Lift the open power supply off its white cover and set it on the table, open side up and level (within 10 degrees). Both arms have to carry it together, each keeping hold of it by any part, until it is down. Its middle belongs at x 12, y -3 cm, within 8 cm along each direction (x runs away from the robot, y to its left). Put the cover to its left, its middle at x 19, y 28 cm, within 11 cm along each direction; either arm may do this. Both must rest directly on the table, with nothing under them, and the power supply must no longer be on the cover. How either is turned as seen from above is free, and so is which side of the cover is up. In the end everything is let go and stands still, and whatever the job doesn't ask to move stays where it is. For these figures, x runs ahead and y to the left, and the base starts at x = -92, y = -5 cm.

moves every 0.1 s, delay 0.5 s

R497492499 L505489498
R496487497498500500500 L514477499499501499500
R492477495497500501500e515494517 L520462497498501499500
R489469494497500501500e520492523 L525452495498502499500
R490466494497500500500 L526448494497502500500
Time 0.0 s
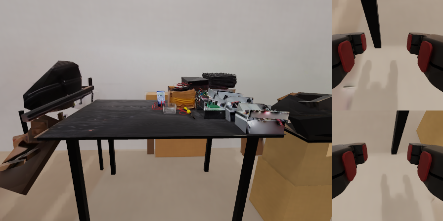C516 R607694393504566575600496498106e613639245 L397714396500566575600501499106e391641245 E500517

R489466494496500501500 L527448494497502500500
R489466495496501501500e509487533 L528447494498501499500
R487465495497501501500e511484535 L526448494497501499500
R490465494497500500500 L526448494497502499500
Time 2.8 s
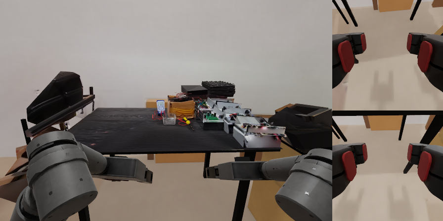C516 R561603391500562579600499501106e587597305 L473605384514569571598499482106e426588311 E500517

R486460530504501499500 L526456528502500493500
R489464536504501499500 L522459536501498492500
R491466539503501499500 L519463540501497492500
R492467541503501499500 L518464541502497491500
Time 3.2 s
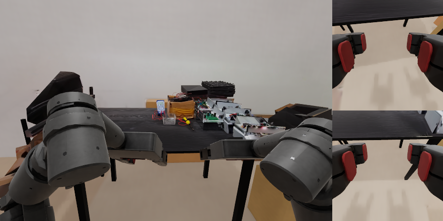C516 R553585396499557582600499502106e578586308 L485587389517566573598496481106e426568316 E500517

R493469541505501500500 L517464541502498491500e494464502
R496481524500501500500 L511476523501499495500e492472503
R496481524500501499500 L512476523501499494500
R493473535502501499500 L515471534501498492500
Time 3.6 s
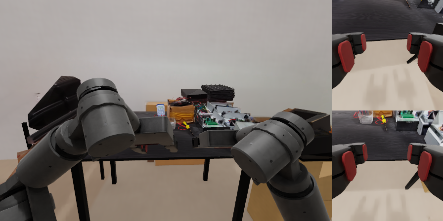C517 R550578410500550587600498502106e577585307 L497580402521563575598485485106e428562316 E500517

R495481524 L512477523501499495500
R499494507 L506489505e501486500
Re499504500 L505496497
R500502500e499509500 L505496498
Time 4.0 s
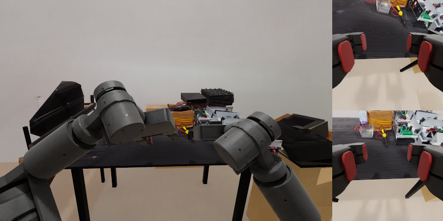C516 R548578425500546589600497502106e579586309 L500582418524560576596475490106e427562317 E500517

R500502500e499509500 L505496498
R500502500e500510500 L505496497
Re500510500 L502498498
Re500510500 L501499499
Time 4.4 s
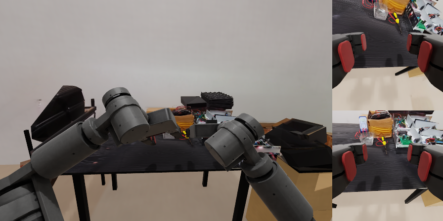C516 R545581430501544590600496500106e576589307 L500586423525558577595471491106e424566317 E500517

Re500510500
Re500510500
Re500510500
B504497500
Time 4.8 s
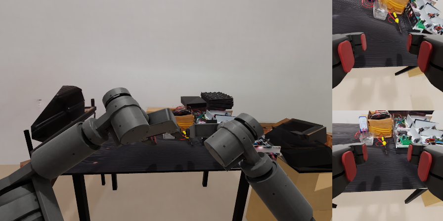C516 R545582430502544590600496500106e576589308 L501586423526558577595471490106e424566317 E500517

B508494500
B512491500
B515489500
B516488500
B516488500
B516488500
B517488500
B517487500
B517487500
B517487500
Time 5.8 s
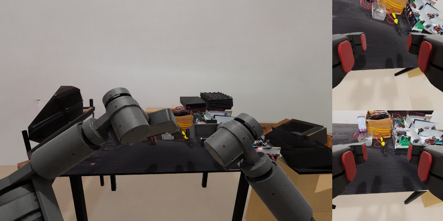C516 R548582433502544590600496500106e578589311 L503586426526558577595471490106e427566320 E500517

B517487501
B517488500
B517488500
B517488500
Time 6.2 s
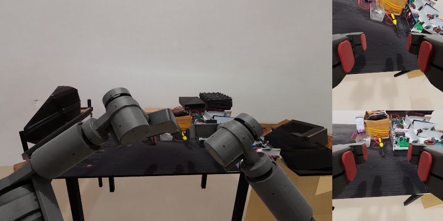C516 R548578429502544590600496499106e577586307 L503582422526558577595471490106e426562317 E500517

B516488500
B516487500
B516487500
B517487500
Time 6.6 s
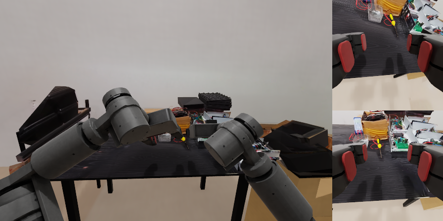C516 R549580432502544590600496500106e579588309 L504584424526558577595471490106e428564318 E500517

B517487500
B517488500
B517488500
B517488500
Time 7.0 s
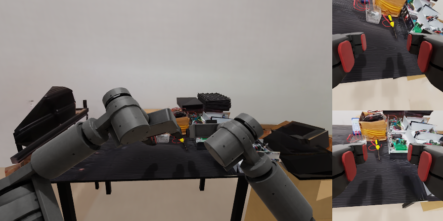C516 R547579431502544590600496499106e576586308 L502583424526558577595471489106e425563318 E500517

B517488500
B517487500
B517487500
B517487500
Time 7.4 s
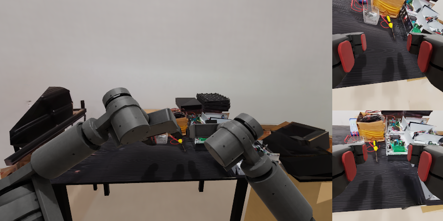C517 R547582433502544590600496499106e576589310 L502586426526558577595471489106e425566320 E500517

B517487500
B516488500
B516488500
B516488500
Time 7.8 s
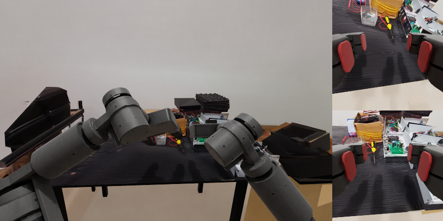C516 R550580432501544590600496501106e581587309 L505584424525558577595471491106e429564318 E500517

B517488500
B517487500
B517487500
B517487500
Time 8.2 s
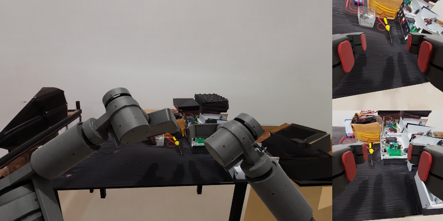C516 R548582432502544590600496500106e578589309 L504586425526558577595471490106e427566319 E500517

B517487500
B517488500
B517488500
B517488500
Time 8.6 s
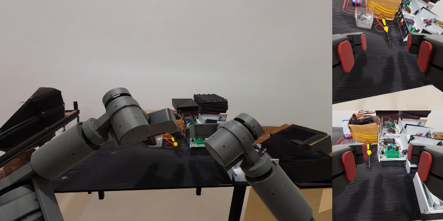C516 R549585431502544590600496500106e579592309 L504589424526558577595471490106e427569318 E500517

B516488500
B516487500
B516487500
B517487500
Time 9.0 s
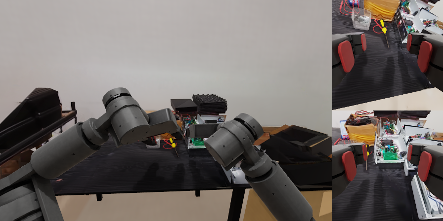C516 R548581431502544590600496499106e577588308 L503585424526558577595471489106e426565318 E500517

B517487500
B517488500
B517488500
B517488500
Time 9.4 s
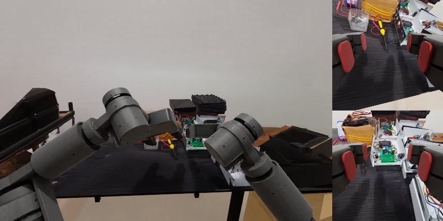C516 R548581429502544590600496500106e578588306 L503585421526558577595471490106e426565316 E500517

B517488500
B517487500
B517487500
B517487500
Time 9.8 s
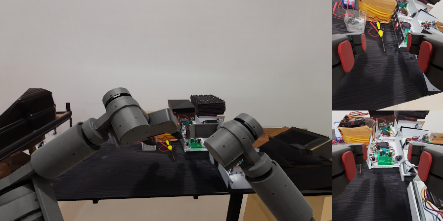C516 R548580433502544590600496500106e578588310 L503584425526558577595471490106e427564319 E500517

B517487500
B516488500
B516488500
B516488500
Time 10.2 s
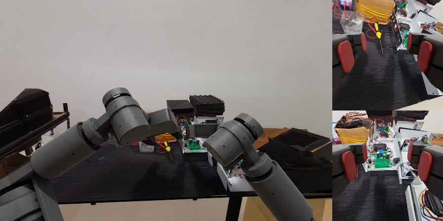C516 R552578430502544590600496499106e581585307 L507582423526558577595471490106e430562317 E500517

B517488500
B517487500
B517487500
B517487500
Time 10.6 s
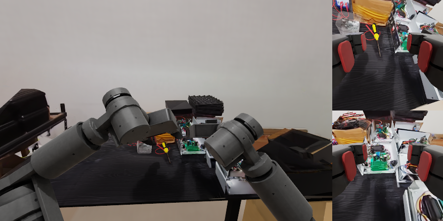C516 R547582430502544590600496499106e576589307 L502586423526558577595471490106e425566317 E500517

B517487500
B517488500
B517488500
B517488500
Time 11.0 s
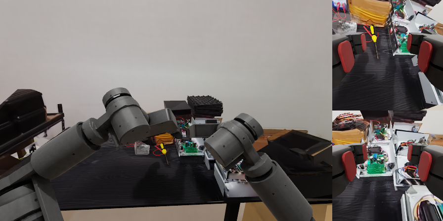C516 R549579434501544590600496500106e579586311 L504583427526558577595471490106e428563320 E500517

B517488500
B517487500
B516487500
B516487500
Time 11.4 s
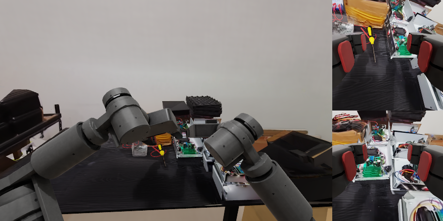C517 R546581436501544590600496500106e577588313 L502585429526558577595471490106e425565322 E500517

B516487500
B513491500
B509494500
B505496500
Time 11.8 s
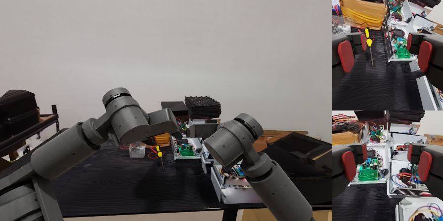C516 R548579431503544590600496498106e576586307 L503583424527558577595471489106e425563319 E500517

hold
hold
hold
hold
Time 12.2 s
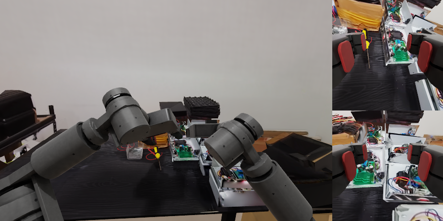C516 R548581431503544590600496499106e577588308 L504585424527558577595471489106e426565319 E500517

L501501506500500500487
L503504511500501500487
L503504510500501500514
L503504510500501500473
L503505512500501500481e495492502
L503505513499501500520e494491502
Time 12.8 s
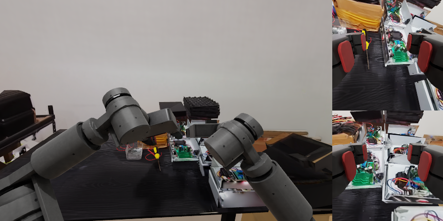C516 R546584430502544590600496500106e576591308 L501588423526558577595471490091e425568317 E500517

L504504512500502500500
L503505512500502500508
L503505513500501500472
L503506513500501500486
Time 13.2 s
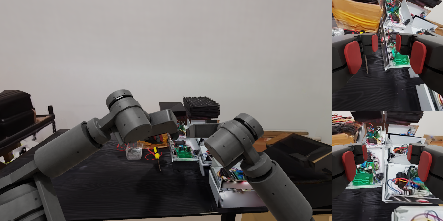C516 R546584430502544590600496500106e576591308 L504590428527558577595471488072e425567317 E500517

L503505512500501499510
L503506512
L502505510500501500507
L503506508500501500493e499494500
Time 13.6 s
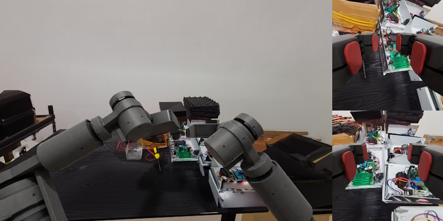C516 R546584430502544590600496500106e576591308 L504593433529558576595471487045e424565317 E500517

L503509508500501500507e499496500
L503511508
L502510508
L502511506500500500508
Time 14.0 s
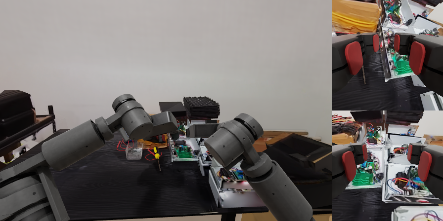C516 R546584430502544590600496500106e576591308 L505596438530558576595471486030e425564317 E500517

L503512504
L502514504500500500514
L502514504
L500508503
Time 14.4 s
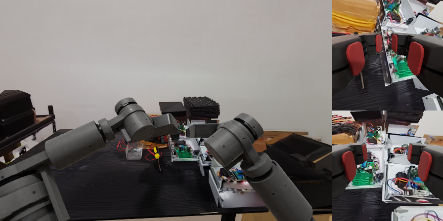C516 R546584430502544590600496500106e576591308 L506599442530558575594470485045e425563317 E500517

L500502501500500500466
L500500500500500500460
L500500501
L501500502
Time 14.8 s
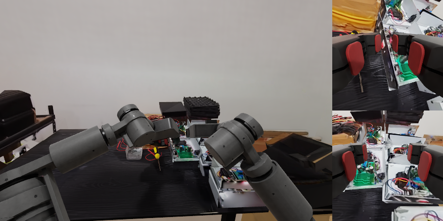C516 R546584430502544590600496500106e576591308 L507605443531558575594471485039e426565317 E500517

L502501503
L502502504
L502502505500500500490
L503503505
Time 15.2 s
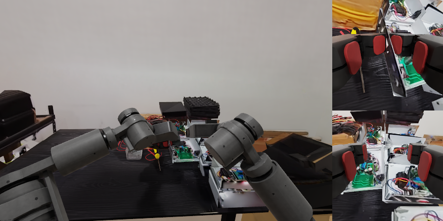C516 R546584430502544590600496500106e576591308 L506608444530559575595471485002e426566317 E500517

L503502504
L502502503
R498500501500501500500 L498501501
R495501502 L495501500500501499498
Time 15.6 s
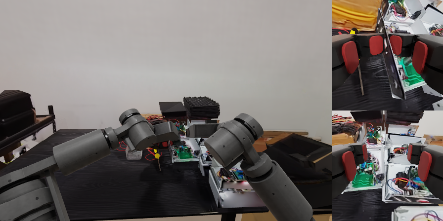C516 R546584430502544590600496500106e576591308 L507608445530559575595471485002e427565316 E500517

R492501503500503500500 L492501500
R490501503500503500500 L490501500500501500498
R492500503500502500500 L490501500
R493501503500502499500 L491502500e493507501
